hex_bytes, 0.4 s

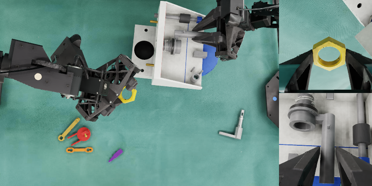R 176 671 288, -75 66 6, 8 0 100, 17. L -5 652 131, 39 91 11, 64 -36 68, 42. Camera 801, 4 98 20, 100 -4 0

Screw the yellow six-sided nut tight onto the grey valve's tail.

800800800800800800FFF98B9588A055659F7BDFFF
